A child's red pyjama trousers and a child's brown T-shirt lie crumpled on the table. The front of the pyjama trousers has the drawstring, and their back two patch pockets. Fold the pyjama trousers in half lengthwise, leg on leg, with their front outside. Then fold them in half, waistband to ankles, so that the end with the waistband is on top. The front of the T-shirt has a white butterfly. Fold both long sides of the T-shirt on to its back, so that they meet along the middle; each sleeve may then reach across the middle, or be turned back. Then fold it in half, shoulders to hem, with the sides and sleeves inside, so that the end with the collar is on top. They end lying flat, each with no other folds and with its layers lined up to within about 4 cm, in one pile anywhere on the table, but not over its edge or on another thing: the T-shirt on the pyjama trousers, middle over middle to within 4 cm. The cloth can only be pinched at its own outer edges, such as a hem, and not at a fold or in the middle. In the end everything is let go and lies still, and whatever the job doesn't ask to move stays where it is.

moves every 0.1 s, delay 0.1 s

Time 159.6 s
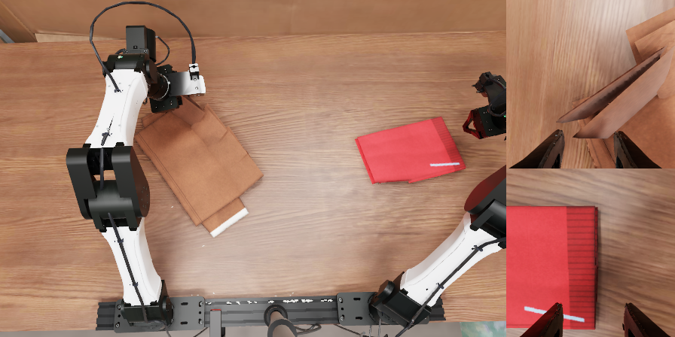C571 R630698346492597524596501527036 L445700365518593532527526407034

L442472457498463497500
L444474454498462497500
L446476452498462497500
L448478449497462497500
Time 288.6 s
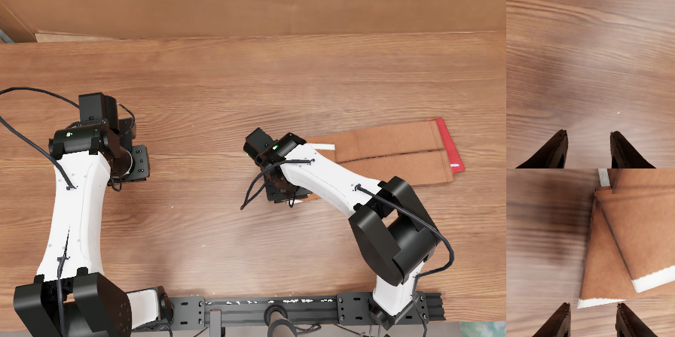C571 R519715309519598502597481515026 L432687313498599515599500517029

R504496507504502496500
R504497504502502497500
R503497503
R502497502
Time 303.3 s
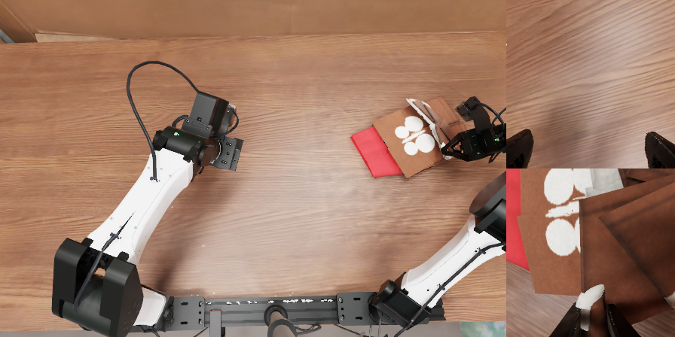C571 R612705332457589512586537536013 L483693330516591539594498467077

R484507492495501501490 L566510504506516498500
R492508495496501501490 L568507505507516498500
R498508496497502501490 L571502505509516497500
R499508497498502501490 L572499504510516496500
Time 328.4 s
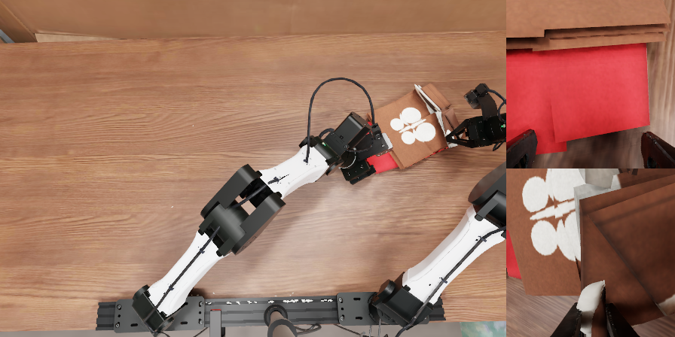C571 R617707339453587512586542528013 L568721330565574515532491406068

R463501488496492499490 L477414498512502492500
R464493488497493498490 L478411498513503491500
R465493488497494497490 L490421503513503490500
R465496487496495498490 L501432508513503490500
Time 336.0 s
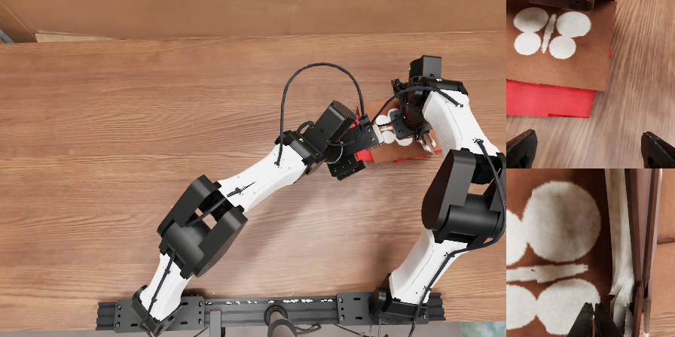C571 R600710348528595514594470516000 L559697328570568521529499404068

R523482507501498497500
R522481507500498498500
R522485507500498499500
R521488507500498501500
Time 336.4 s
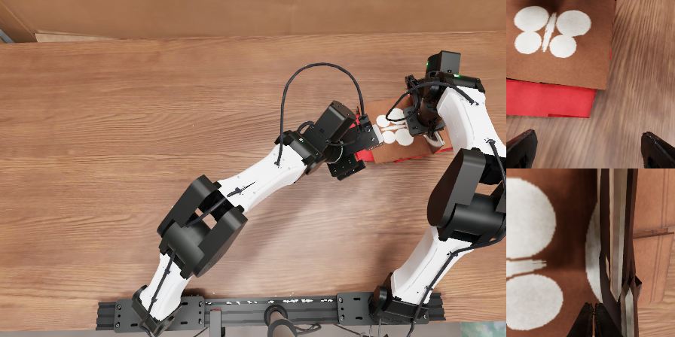C571 R607706349529595514594469515000 L559697328570568521529499404068

R521493507499497503500
R520495507499497504500
R519499507500497505500
R517500507500497505500
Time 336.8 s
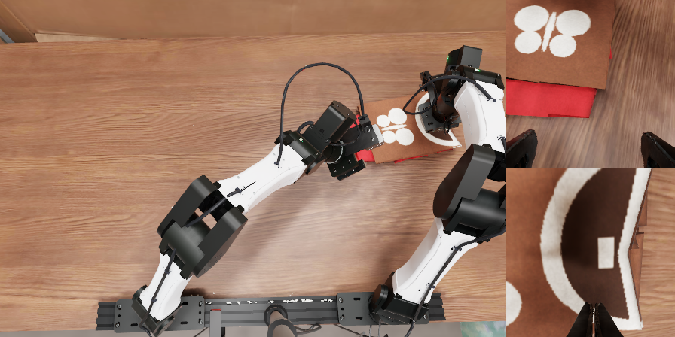C571 R615706350526596513595472515000 L559697328570568521529499404068

R510498506500497504500
R503496505501497503500
R498494504501497501500
R498493504501497501500
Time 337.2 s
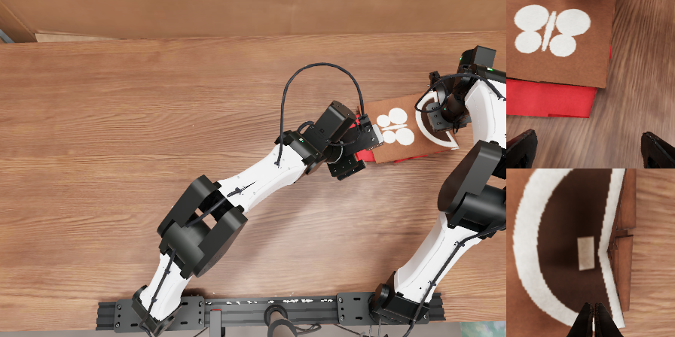C571 R618707351523597512596475516000 L559697328570568521529499404068

R499493504
R499493504
R500495503
R500497501
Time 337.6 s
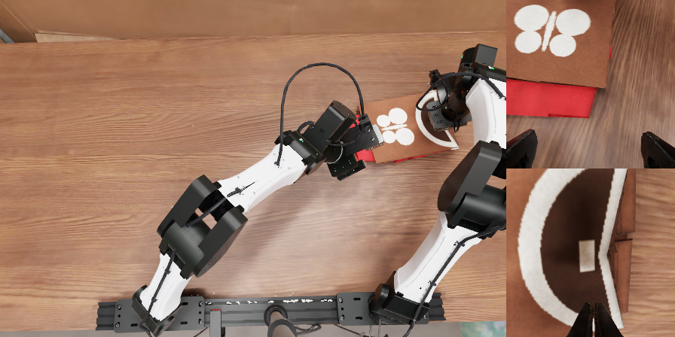C571 R618706352522597513595475517000 L559697328570568521529499404068

hold
hold
hold
hold
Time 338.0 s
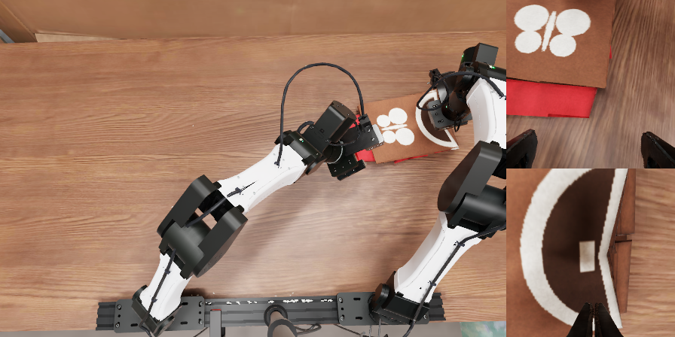C571 R617706352522597513595476518000 L559697328570568521529499404068

hold
R506501505502499499500 L501505507
R512502510504499498500 L503511514
R520504517506497497500 L504519523499501499500
R526506522507496497500 L503524531
R527508523507495497500 L503526535
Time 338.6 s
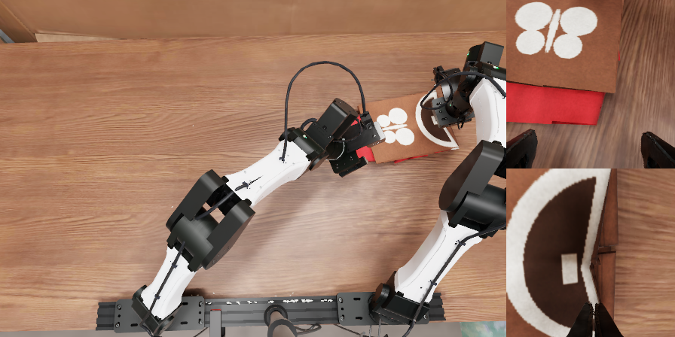C571 R623706356524595519594472518000 L561703334570569521530498405068

R527509523508495497500 L504524535500502498500
R520512518506495497500 L506523528500503498500
R515514514504496498500 L505522523499504498500
R507518508502497499500 L504521513499503498500
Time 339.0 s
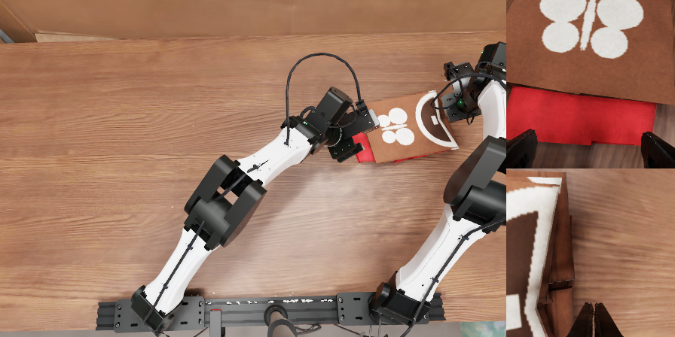C571 R630709362527592527593468519000 L563712345570568521530498405068

R503521505 L503520506500503499500
R500524501 L502517502
R498531495 L503513502501502498500
R497529492497500502500 L502512502
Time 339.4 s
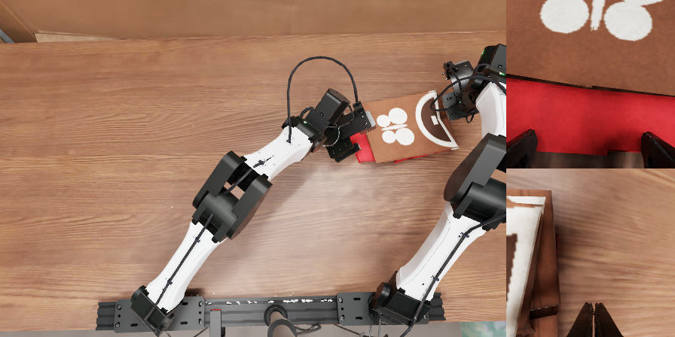C571 R632713366528591532592465519000 L564719347570568519529497404068

R497523492496500502500 L501513500
R498514494 L499512499
R498511495 L498511498
R496511495 L497509498
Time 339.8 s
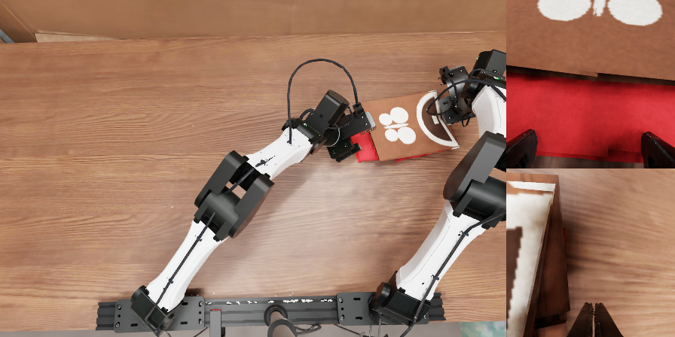C571 R632716365527591530592466520000 L565720347572567520529497404068

R494510494 L497508498
R491510493 L497508498
R488507495 L497508498
R485504496 L497508498
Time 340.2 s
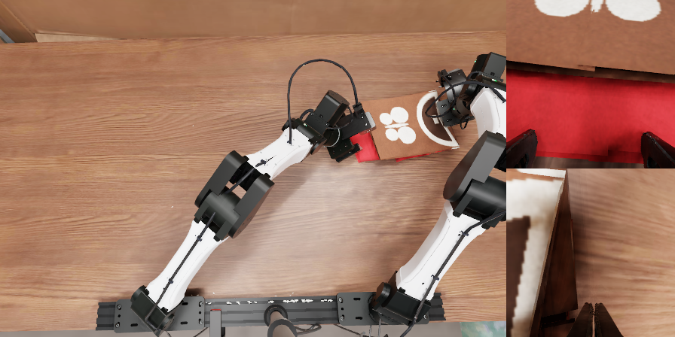C571 R631719363526592528592468521000 L565720347572566520529497404068

R485500497 L496508498
R483496497 L496507498
R481492499 L497506498
R480488500503501499500 L498505498
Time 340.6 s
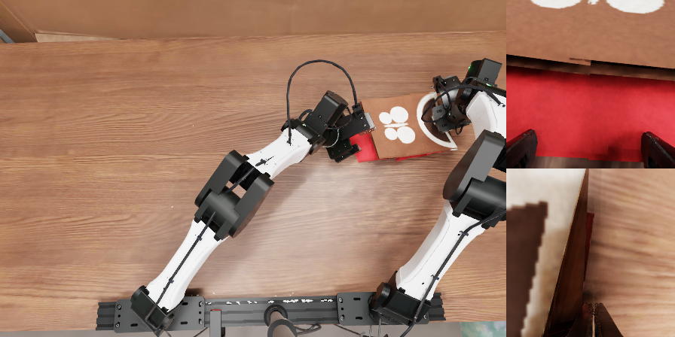C571 R629722361525593526593469522000 L565721347573566519528497404068

R480486500503501499500 L498504498
R483486501503500499500 L498504498
R485487503503500499500 L498504499
R487488503 L498504499
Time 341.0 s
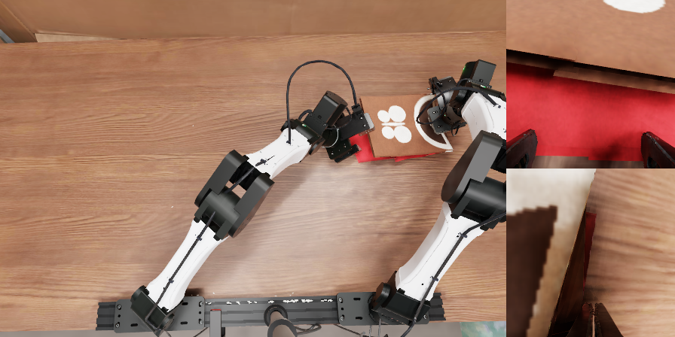C571 R627722360526593526592468521000 L565721347573566519527497404068

R487488503 L498503499
R487488503 L498503499
R487488503 L498503499
R489489504 L498503499
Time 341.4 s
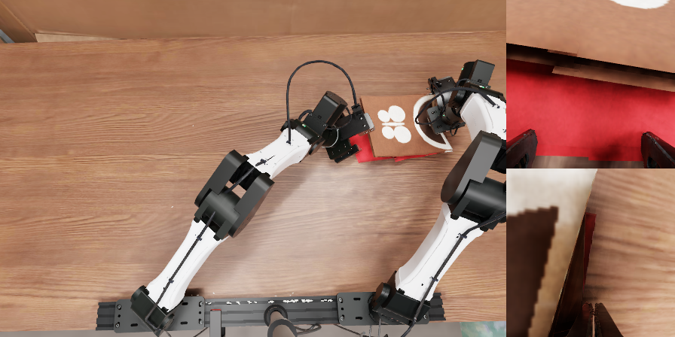C571 R625720361526593527592468521000 L565721347573566519527497404068

R494493503 L498503499
R499498500 L498503499
R503499499 L498503500
R503498499 L498503500
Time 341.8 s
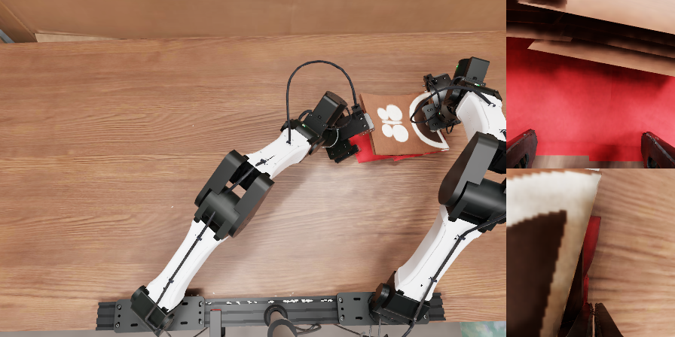C571 R623719361526592528592467521000 L565721347573566518527497404068

R503498500 L498503500
R503498500 L498503500
R503499500 L498503500
R503499500 L498502500
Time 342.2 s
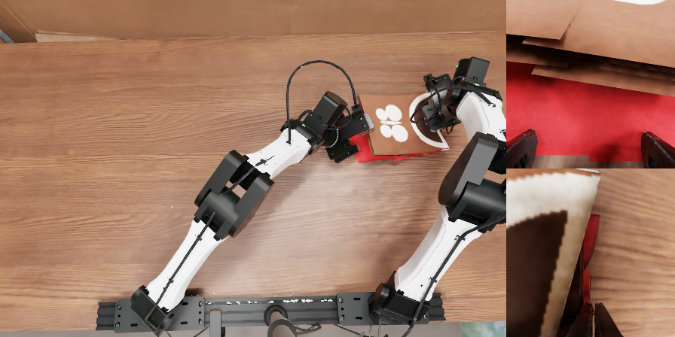C571 R623719361526592529592467521000 L565721347573566518527497404068

L498503500
L498503500
L498502500
L498502500
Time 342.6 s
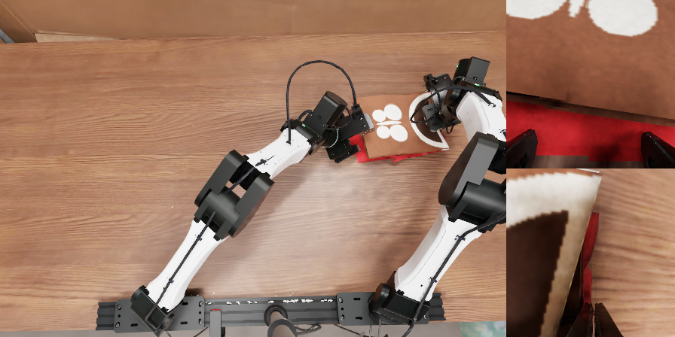C571 R623719361526592529592467521000 L565721347573566518527497404068

L498502500
L498503500
L498503500
L498503500
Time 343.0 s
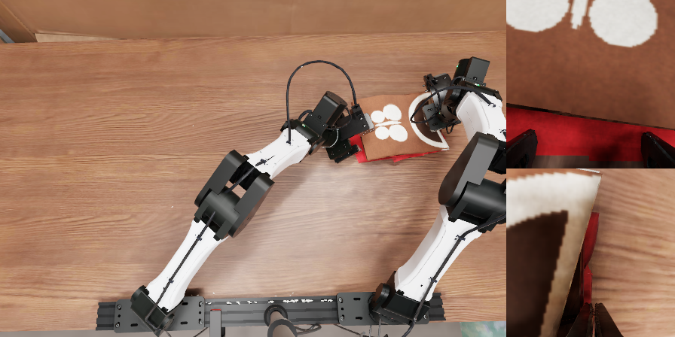C571 R623719361526592529592467521000 L565721347573566518527497404068

L498503500
L498502500
L498503500
L498503500
R503499501 L498503500
R507498502 L498503500
R512497504 L498503500
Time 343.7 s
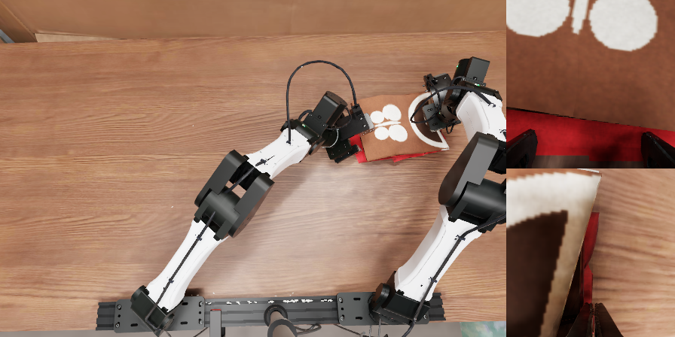C571 R623719362526592529592467521000 L565721347573566518527497404068

R517496505 L498503500
R519495500499500500514 L498497500
R517496494497500500507 L498491500
R513490489496499501511 L497482500
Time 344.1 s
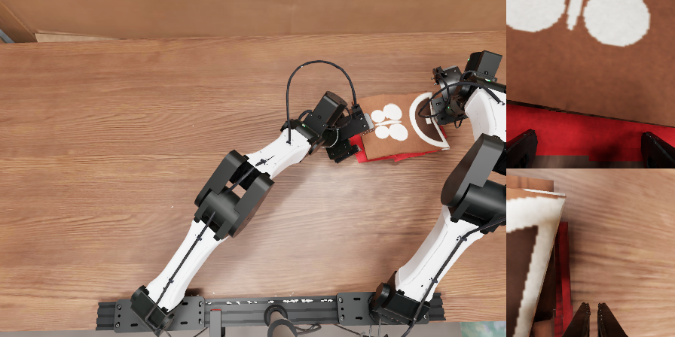C571 R627713363527591531592466519009 L565721347573566518527497404068

R510479487497499500507 L497471500
R508467486499499500517 L496462499
R509455487501499499512 L496453500503499499500
R508463494502499498506 L494445498504499497500
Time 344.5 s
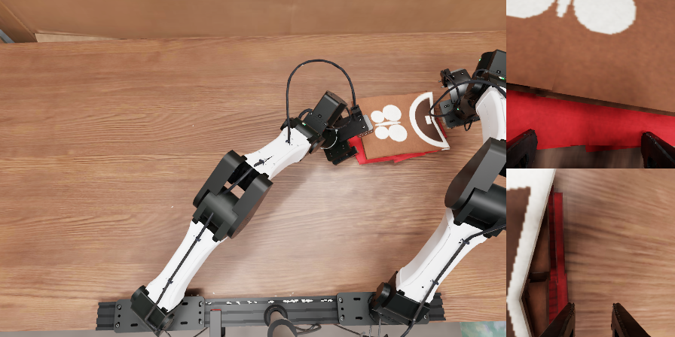C571 R628707358525593527593469521026 L562722344569571514527493404068

R507478499502499498500 L495433497506499495500
R504495498 L493425494507500493500
R503503496 L491421491508500493500
R503503496 L495433496508500493500
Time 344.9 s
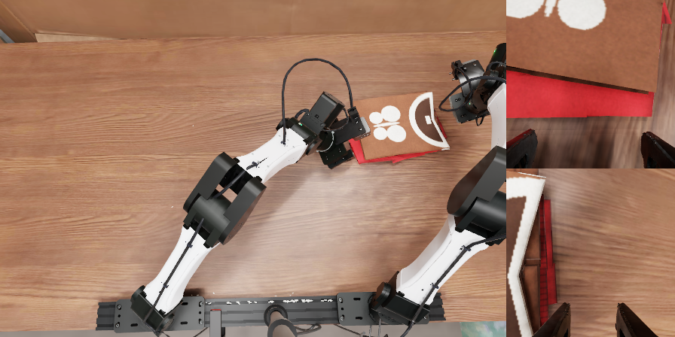C571 R630700358526592531592467520026 L557714339568572514528492404068

R503503497 L500446502507500493500
R504502498 L503459505506500494500
R503502499 L503465505506500495500
R502503499 L504463506506500494500
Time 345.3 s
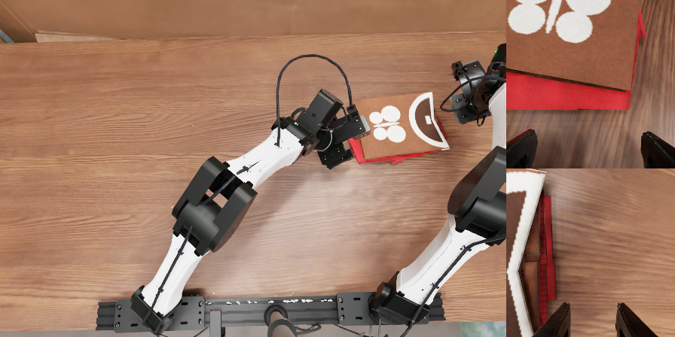C571 R630700358526592530592467521026 L556709338568572514528493404068

R500504499 L505462507506500494500
R500504500 L504464507506499494500
R500504500 L504472506505500495500
R500503500 L504483504503500497500
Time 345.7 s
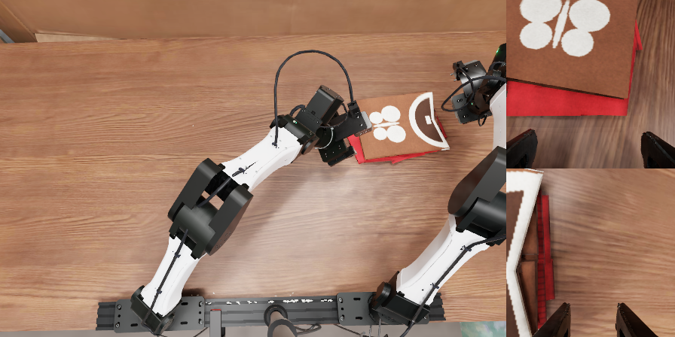C571 R630700358526592530592467521026 L556702339571568518528496404068

R500503500 L503494502
R500503500 L503497502
R500504500 L503497502
R500504500 L503497502
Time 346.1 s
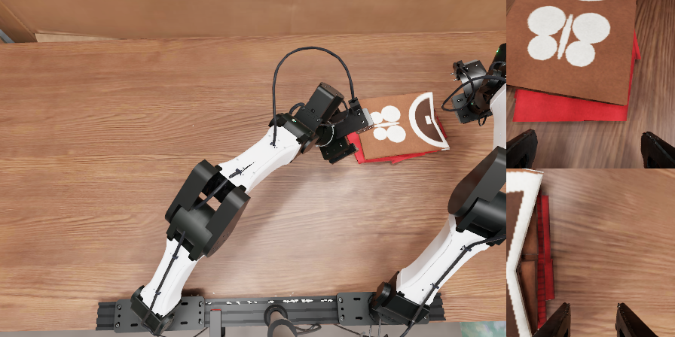C571 R630700358526592530592467521026 L557700339571568518528497404068

R500504499 L502499501
R500503500
L500503499
L500503499
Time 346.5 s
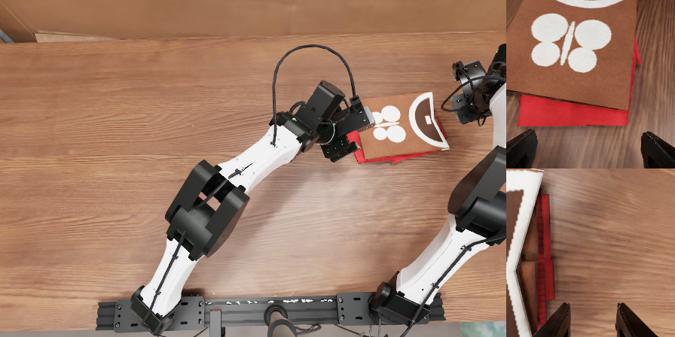C571 R630701358526592529592467521026 L557699339572567519528497404068

L500503499
L500503499
L500503499
L500503499
L500503499
L500503499
L500503499
L500503499
R501497492500503501512 L488500497497496503504
R503494483499506503512 L476497495494492506500
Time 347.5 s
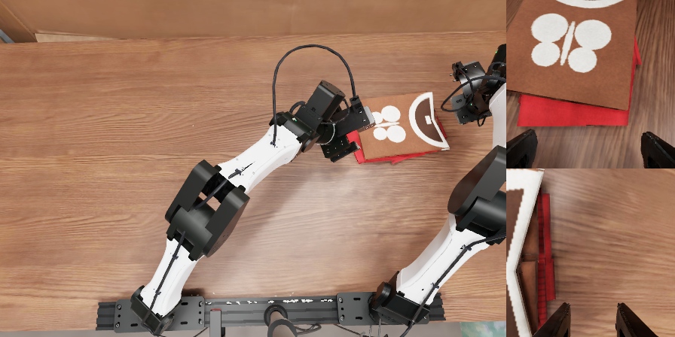C571 R630701358526592529592467521033 L557699339572567519528497404069

R504489470499510505525 L456492490491485510510
R505483461500514507519 L442483488491480512508
R503476456501516508528 L436476489492477513511
R500470456503517508520 L435476489493476513508
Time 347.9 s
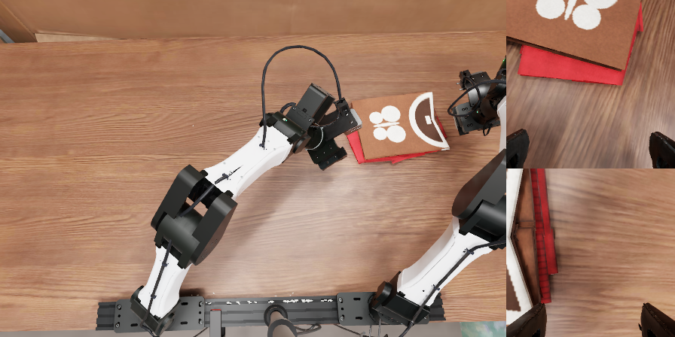C571 R633700347523595521596474513067 L543697334560578519542490410082

R498470454503519509523 L434483487493476514507
R496473452502520510514 L433488485492476515500
R496475450502521510507 L433490483492477515500
R495476449502521510500 L434489482493477515500
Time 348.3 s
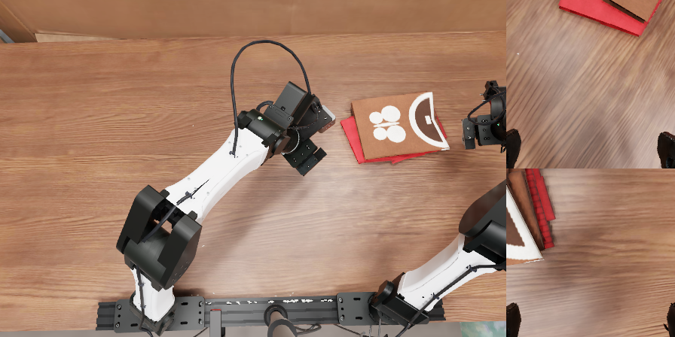C571 R634693331518597515598482495089 L523691329543588521562489422089

R493475446502522511500 L434488480494477516500
R491475444502523511500 L434488479495478516500
R491482463503517507500 L434488479495478516500
R492489483503510504500 L433489477495478516500
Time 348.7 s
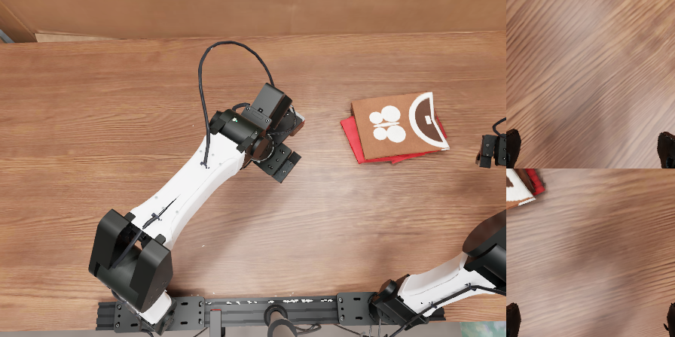C571 R635686314512599510596491473090 L504686321526595520577492437089

R491495495503504503500 L453494485498484512500
R491498496502503503500 L472499493500490508500
R492498496502502502500 L485504496500495505500
R492498496501502502500 L487506495499497505500
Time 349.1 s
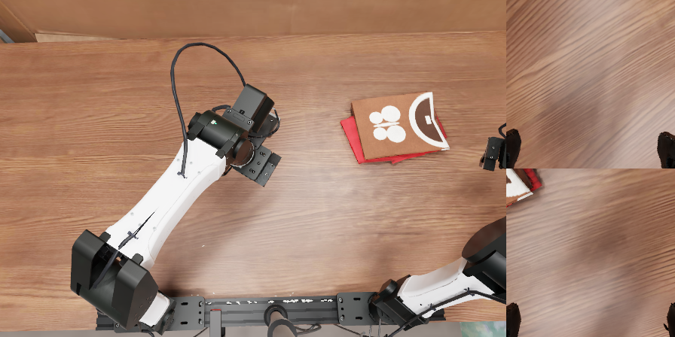C571 R634686313511599511595493471090 L495683319517596521584497446089

R494497497 L488506495499497505500
R496495498 L488505495499498505500
R497497498 L491503496499498503500
L494500498
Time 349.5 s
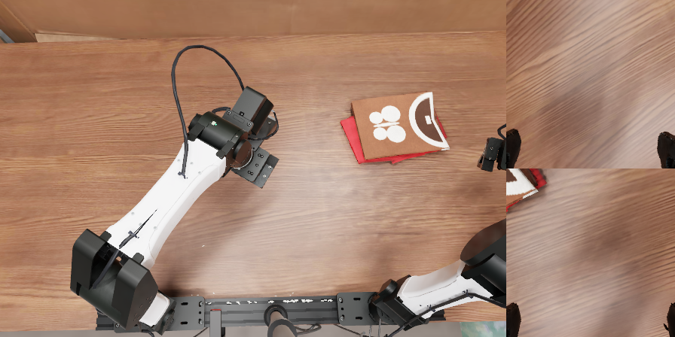C571 R632685313510599512595494470090 L493685318513597520585499448089

L497499499
hold
hold
hold
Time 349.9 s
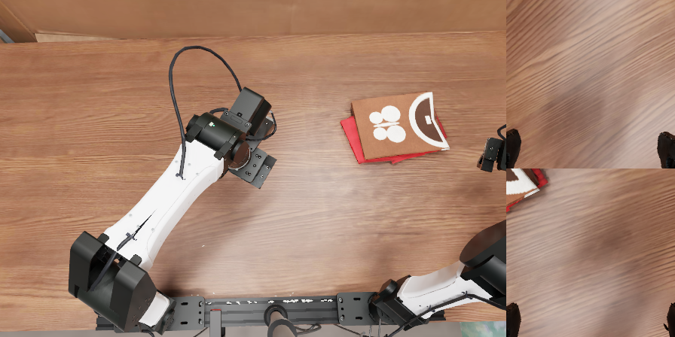C571 R632685312510599512595494469090 L492684317513597521586500448089

hold
hold
hold
hold
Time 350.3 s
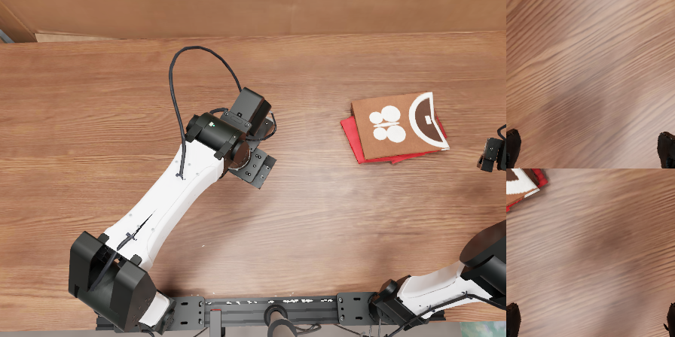C571 R632685312510599512595494469090 L492684317513597520586500448089

hold
hold
hold
hold
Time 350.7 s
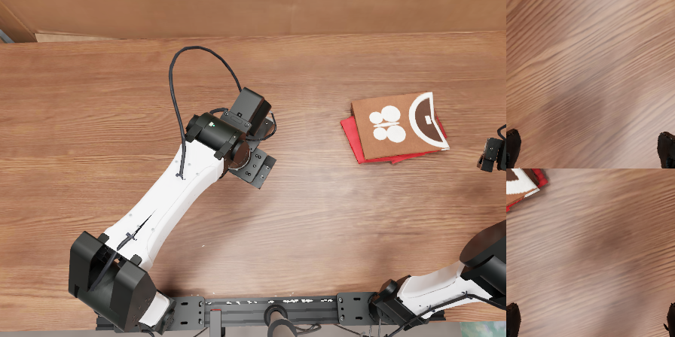C571 R632685312510599512595494469090 L492684317513597520586500448089

hold
hold
hold
hold
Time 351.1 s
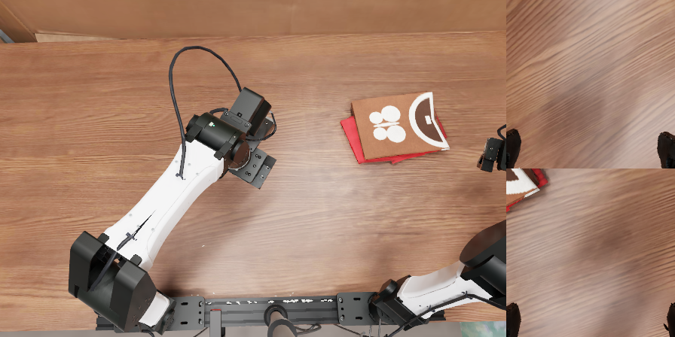C571 R632685312510599512595494469090 L492684317513597520586500448089

done
